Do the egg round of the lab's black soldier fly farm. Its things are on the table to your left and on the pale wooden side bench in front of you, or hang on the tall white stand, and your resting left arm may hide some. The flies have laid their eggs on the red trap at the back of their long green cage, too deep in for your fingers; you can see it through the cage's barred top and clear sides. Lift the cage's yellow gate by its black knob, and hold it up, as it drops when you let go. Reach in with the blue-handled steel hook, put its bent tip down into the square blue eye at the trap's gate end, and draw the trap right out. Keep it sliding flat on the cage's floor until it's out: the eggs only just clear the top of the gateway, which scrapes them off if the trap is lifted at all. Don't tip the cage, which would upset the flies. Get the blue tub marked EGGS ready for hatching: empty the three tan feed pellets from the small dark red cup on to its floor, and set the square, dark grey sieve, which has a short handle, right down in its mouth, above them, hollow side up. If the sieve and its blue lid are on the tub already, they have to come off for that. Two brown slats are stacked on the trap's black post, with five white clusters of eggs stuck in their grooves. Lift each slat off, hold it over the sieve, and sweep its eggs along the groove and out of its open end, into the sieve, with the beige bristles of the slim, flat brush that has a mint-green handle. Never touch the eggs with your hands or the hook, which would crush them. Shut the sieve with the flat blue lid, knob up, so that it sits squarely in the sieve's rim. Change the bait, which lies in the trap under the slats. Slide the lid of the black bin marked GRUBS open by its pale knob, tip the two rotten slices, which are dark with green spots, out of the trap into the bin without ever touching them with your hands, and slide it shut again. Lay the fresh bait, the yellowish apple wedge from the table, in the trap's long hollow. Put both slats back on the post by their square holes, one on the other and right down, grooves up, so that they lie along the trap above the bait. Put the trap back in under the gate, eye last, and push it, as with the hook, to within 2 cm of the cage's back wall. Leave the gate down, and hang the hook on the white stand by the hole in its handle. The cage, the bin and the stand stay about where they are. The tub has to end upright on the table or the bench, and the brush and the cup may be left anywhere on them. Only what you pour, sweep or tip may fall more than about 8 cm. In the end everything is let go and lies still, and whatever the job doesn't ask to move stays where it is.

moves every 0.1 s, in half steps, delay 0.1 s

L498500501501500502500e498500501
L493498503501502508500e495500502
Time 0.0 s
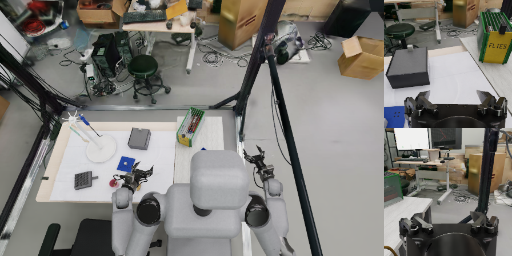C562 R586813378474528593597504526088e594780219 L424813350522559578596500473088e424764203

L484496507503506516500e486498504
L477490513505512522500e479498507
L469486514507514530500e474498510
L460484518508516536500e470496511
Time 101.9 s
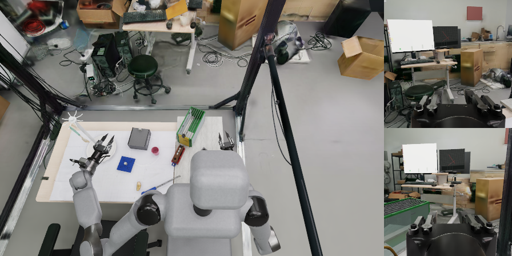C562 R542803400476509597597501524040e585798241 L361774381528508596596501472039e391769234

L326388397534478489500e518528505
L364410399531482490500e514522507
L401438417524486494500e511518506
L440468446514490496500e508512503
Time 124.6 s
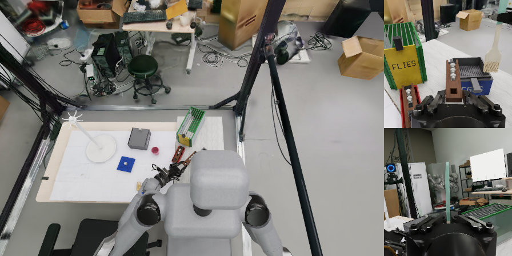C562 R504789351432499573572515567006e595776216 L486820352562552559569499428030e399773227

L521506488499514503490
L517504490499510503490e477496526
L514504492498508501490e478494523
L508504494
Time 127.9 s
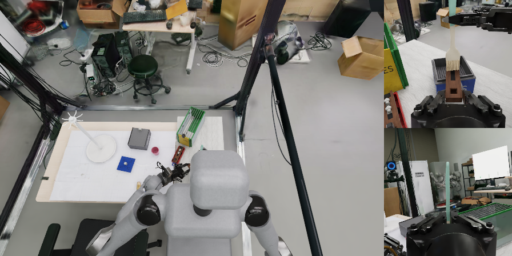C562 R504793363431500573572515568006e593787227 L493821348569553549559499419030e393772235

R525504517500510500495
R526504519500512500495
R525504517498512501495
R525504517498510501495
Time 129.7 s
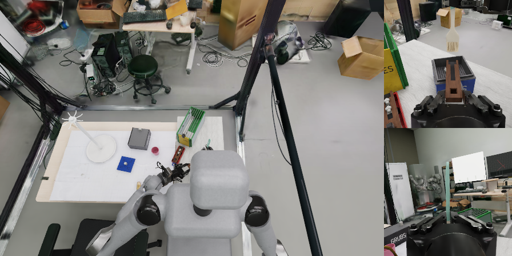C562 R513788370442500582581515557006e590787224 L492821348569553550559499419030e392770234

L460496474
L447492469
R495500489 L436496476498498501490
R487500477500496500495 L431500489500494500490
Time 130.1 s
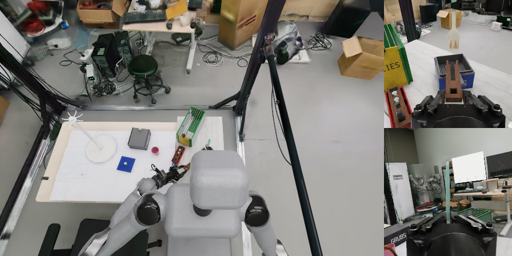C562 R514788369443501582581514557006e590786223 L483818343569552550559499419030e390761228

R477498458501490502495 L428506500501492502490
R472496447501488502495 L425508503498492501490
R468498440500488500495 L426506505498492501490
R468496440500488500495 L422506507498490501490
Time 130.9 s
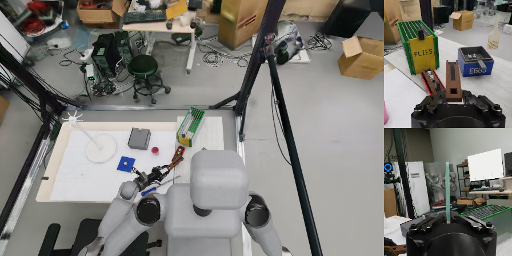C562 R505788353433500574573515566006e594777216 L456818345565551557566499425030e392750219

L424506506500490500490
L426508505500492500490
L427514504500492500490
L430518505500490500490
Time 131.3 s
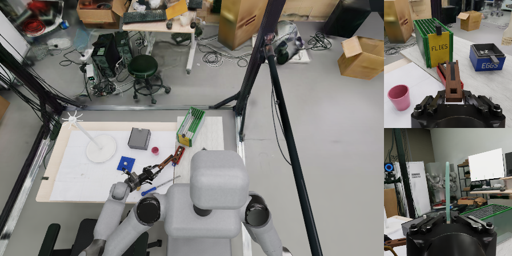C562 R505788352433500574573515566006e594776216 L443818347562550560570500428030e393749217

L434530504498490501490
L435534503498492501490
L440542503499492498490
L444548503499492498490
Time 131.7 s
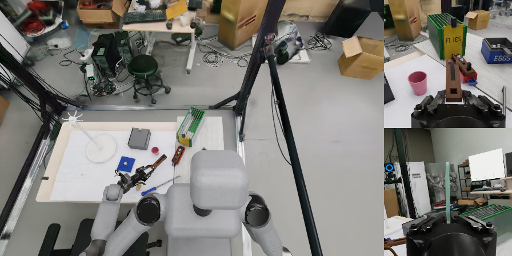C562 R505788352433500574573515567006e594776216 L431824348559550564574500432030e394751217

L448554502499492498490
L449554503500492500490
L461562502498494501490
L476566500
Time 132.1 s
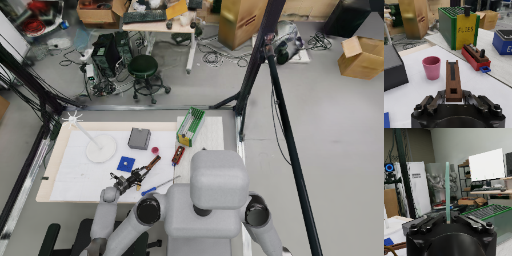C562 R505788352433500574573515567006e594776216 L422834349556549567577500436030e394755219

L488554499
L493538499
L497518499499498498519
L497508499499498498519
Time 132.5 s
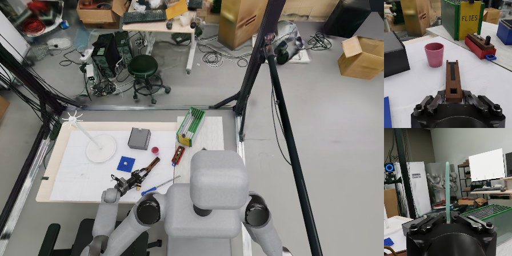C562 R505788352433500574573515567006e594776216 L421841349556549567577499436032e393758222

L497504499500498500515
L498504496500498500505
L498504496
L498504496
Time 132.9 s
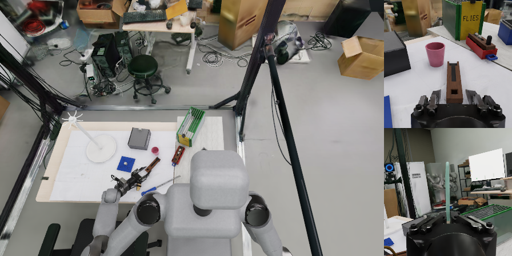C562 R505788352433500574573515567006e594776216 L421841349555549567578499437047e394759222

L499504498
L499504498
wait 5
L495476494
L493456490
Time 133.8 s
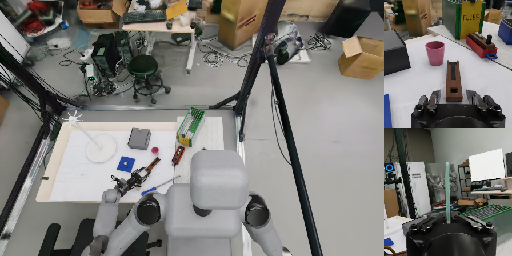C562 R505788352433500574573515567006e594776216 L420841348555549567578499437048e394758221

L493450490
L498468495
L498474496
L501472497
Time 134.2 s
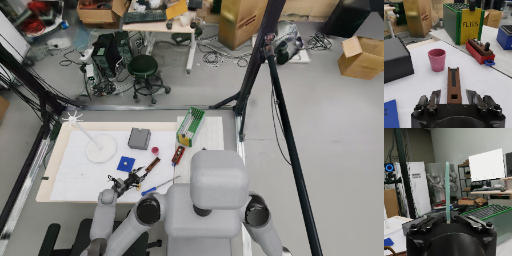C562 R505788352433500574573515567006e594776216 L419834347555549567578499437048e394754218

L501472497
L502478499
L502482499
L502482499
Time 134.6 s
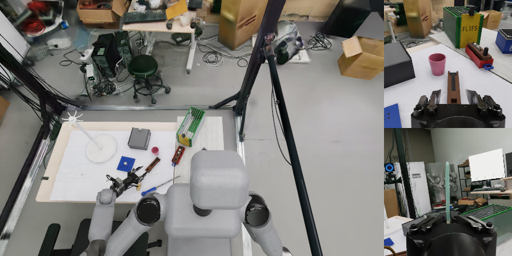C562 R505788352433500574573515567006e594776216 L418830346555549568578499437048e395752217

L501484497
L501484497
L502484499
L504488500
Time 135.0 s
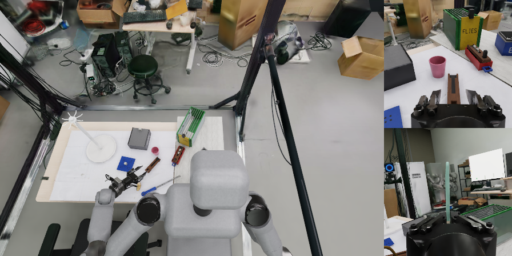C562 R505788352433500574573515567006e594776216 L418827346555549568578499437048e395751216

L504494500
L504498498
hold
hold
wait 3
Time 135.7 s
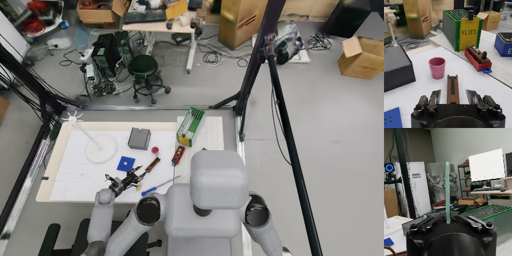C562 R505788352433500574573515567006e594776216 L418826346555549567578499437048e396751215

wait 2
L521512497497498499500e511510495
L577540496491490500500e543536478
L647552504488480499500e585568464
L700518526497476497500e619590462
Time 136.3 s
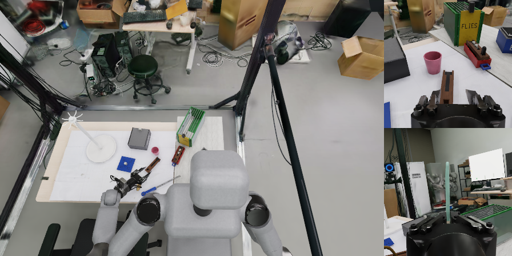C562 R505788352433500574573515567006e594776216 L431835345548555568583497444048e404757212

L704462553507474497500e631594474
L667416567514476498500e618582488
L602416555514484498500e579554499
L544450529507494497500e532524503
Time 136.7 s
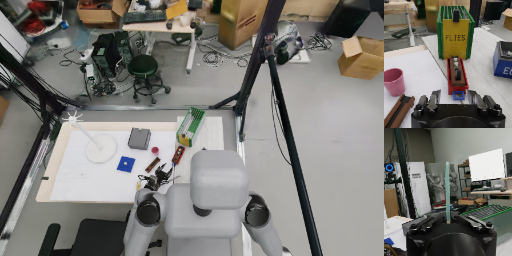C562 R505788352433500574573515567006e594776216 L462825355536551578591499459048e423771208

L510488508
hold
hold
hold
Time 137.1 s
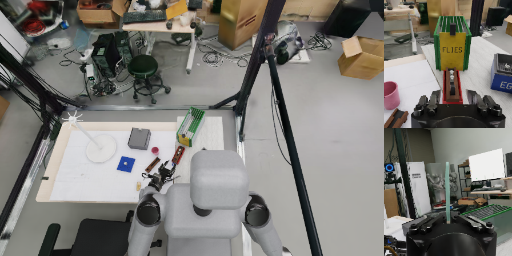C562 R505788352433500574573515567006e594776216 L463824356536550579591499459048e426774209

hold
L502508505
L504516509
L509530520
L512540527501498502500e484530532
L513542529e482528532
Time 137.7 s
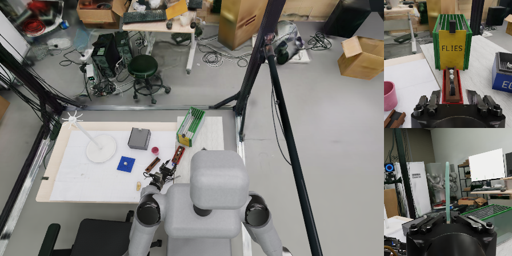C562 R505788352433500574573515567006e594776216 L464829360534550579592500460048e426777212

L515538524
L509528520
L506522517
L505516511
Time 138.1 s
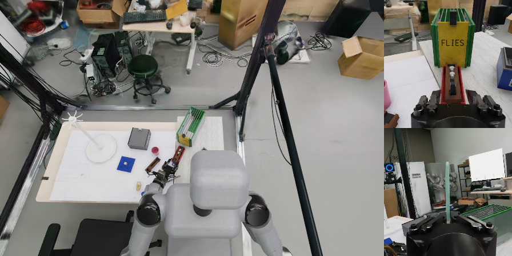C562 R505788352433500574573515567006e594776216 L467834364535550579592500460048e424782217

L504512509e486506513
L502506505500498500470e484500509
L501502502500500500470
L500502500500500500479
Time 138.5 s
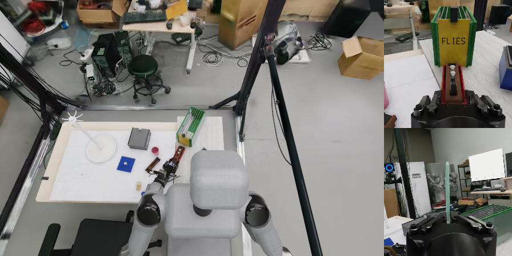C562 R505788352433500574573515567006e594776216 L467836365534550579592499461030e423783218

L500502500500500500489
L500500500500500500489
L500500500500500500489
L500494500
L500488500
L500474500
L497462499
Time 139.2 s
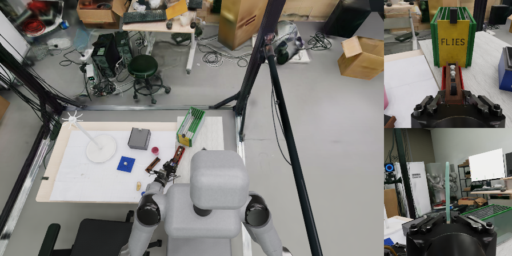C562 R505788352433500574573515567006e594776216 L467834365534551579592499461030e423782218

L498456501
L500456500
L500456500e482490499
L499456498e479488498
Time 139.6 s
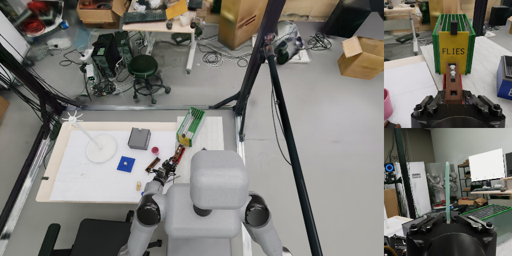C562 R505788352433500574573515567006e594776216 L467826365534550579592499461030e421781217

L497460493
L494462487
L495476489
L500490496
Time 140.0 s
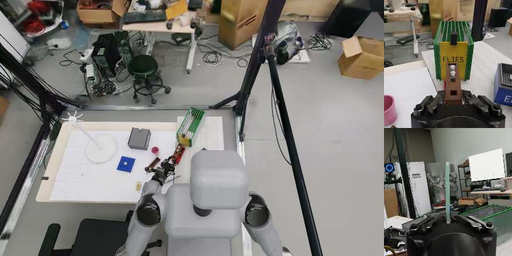C562 R505788352433500574573515567006e594776216 L466819363534550580592499461030e419779216

hold
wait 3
L510498493500506500490
L521500488500512500490
L537502481498522501490
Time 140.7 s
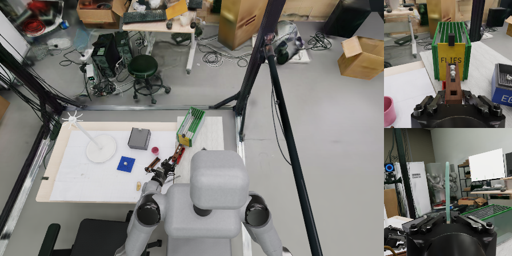C562 R505788352433500574573515567006e594776216 L468819362537550578590499457030e417777217

L550504475498528501490
L554504473498530501490
L556504473499530503490e441486535
L554504473499530503490e441488540
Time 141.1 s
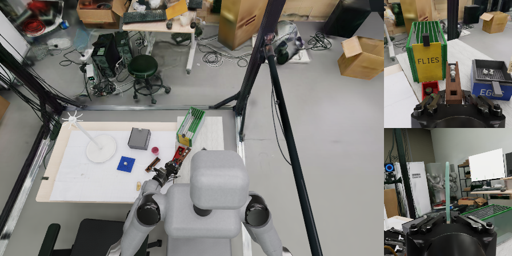C562 R505788352433500574573515567006e594776216 L479820357552552568580500440030e408775221

L552504474498528501490
L533502485500518500490
L526502488500514500490
L525504487500514500490
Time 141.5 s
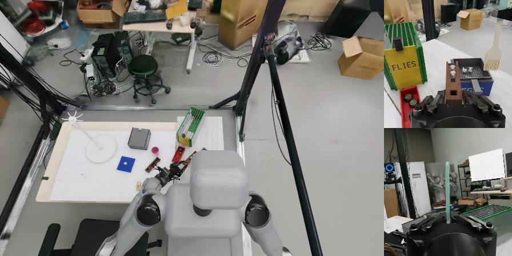C562 R505788352433500574573515567006e594776216 L487820352562552559570499428030e401774227

L524502489501514502490
L520502491501512502490e473496528
L515502493500510500490e475496527
L507502497
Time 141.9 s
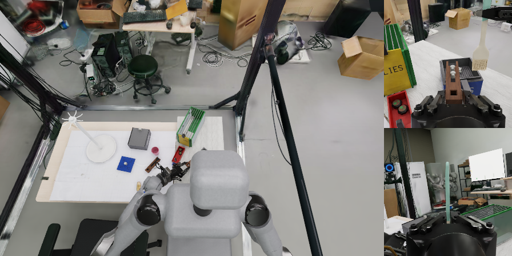C562 R505788352433500574573515567006e594776216 L491820350566553553563499422030e397774231

L507502497498504501490
L511502495498506501490
L514500496500506500490
L511500495500506500490
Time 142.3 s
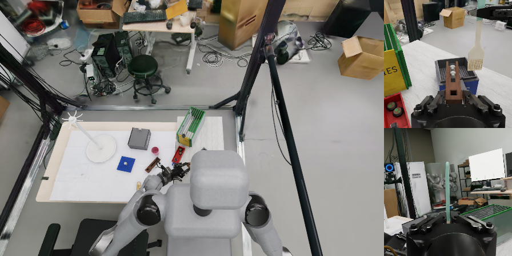C562 R505788352433500574573515567006e594776216 L493820349568553551560499420030e395774234

L507502497e483494516
Le486492513
hold
hold
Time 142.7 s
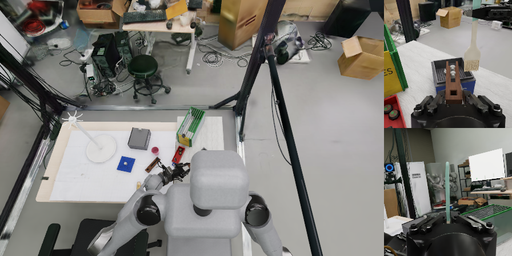C562 R505788352433500574573515567006e595777217 L494821348569553549559499419030e394774236

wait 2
R489500500500496500495
R478502501500490500495
R464506503501482502495
R457510506501476502495
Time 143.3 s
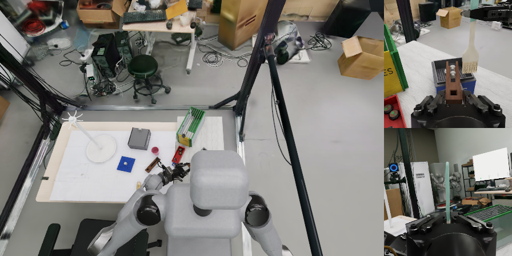C562 R501788352428499569568515572006e595780221 L494821349569553549559499419030e393774236

R465512514500480500495
R474512520500486500495
R483514516500492500495
R492518512
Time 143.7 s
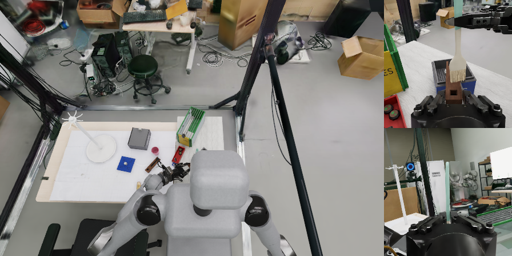C562 R495790356420498561560515579006e596786229 L494821349569553549559499419030e393774236

R505514511500502500495
R513510514500506500495
R520506515499510498495
R524504515499512498495
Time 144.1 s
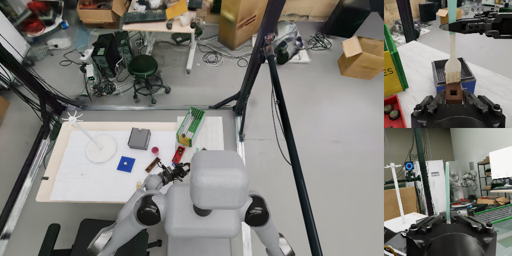C562 R497792358423499563562515577006e596787230 L494821349569553549559499419030e393774236

R524502515500512500495
R525504517500512500495
R524504515500512500495
R524504515499512498495
